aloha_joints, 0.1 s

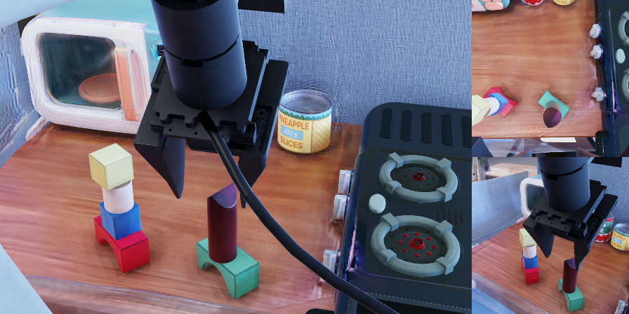R joints -13 70 63 -60 -5 -11, 229 -46 135, 38 0 -92, 0 -100 0, 54. Camera -250 -185 499, 81 20 -55, 24 -97 0
[-0.220, 1.226, 1.096, -1.055, -0.081, -0.200, 0.73]

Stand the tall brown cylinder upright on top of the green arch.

[-0.219, 1.215, 1.118, -1.073, -0.088, -0.194, 0.73]
